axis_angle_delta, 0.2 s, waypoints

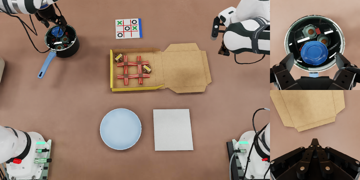R 412 -376 177, 2 -1 -100, 97 -24 2, 0. L 570 425 158, 0 0 -100, -29 -96 0, 84. Camera -108 16 1032, 36 1 -93, 0 -100 -1

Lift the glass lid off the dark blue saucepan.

right position: 0.1 0.0 0.0; rotation: -0.76 -0.28 -0.59 0.2
left position: -0.1 0.3 0.1; rotation: -0.08 -0.01 -1.00 0.8; gripper: 8.4
